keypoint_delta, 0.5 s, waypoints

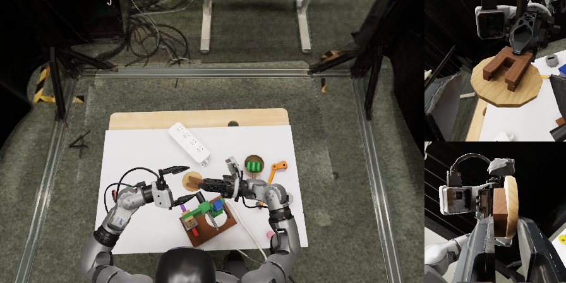R -37 847 218, -98 -19 5, -13 83 54, 19. L -72 842 223, 93 15 33, 20 55 -81, 78. Camera 1196, -1 92 38, 100 1 0

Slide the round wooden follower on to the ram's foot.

R500500500497517510502484490 L514503505502502495500497503
